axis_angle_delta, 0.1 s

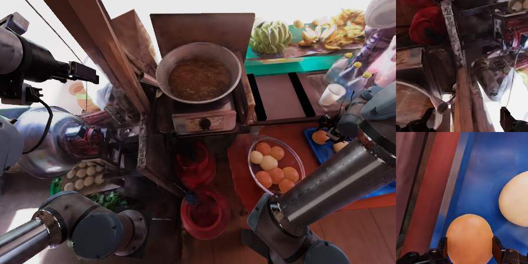R 513 -543 47, 0 1 -100, -90 -43 0, 63. L 374 371 513, 49 1 -87, -1 100 1, 87. Camera 73 2 843, 45 9 -89, 11 -99 -5

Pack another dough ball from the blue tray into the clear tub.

right position: -0.1 -0.1 -0.9; gripper: 5.4
left gripper: 8.8
